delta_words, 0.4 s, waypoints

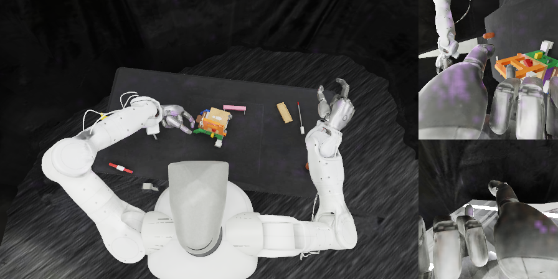R 442 872 480, -13 12 98, -82 55 -18, 46, tips -49 -69 200, -48 -126 201, -24 -78 98, -3 -82 92, 18 -87 80. L -87 1020 362, 62 56 -55, 11 64 76, 36, tips -47 71 198, -46 115 198, -25 75 101, -5 78 96, 15 80 86. Camera 1288, -1 96 30, 100 1 0

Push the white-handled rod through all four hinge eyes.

R right 74 down 142 away 5 tipnear 19 cw 14 tipleft 12 close 5t501498500i501503500r500500500 L right 0 open 2t500501500i500500500l500500500
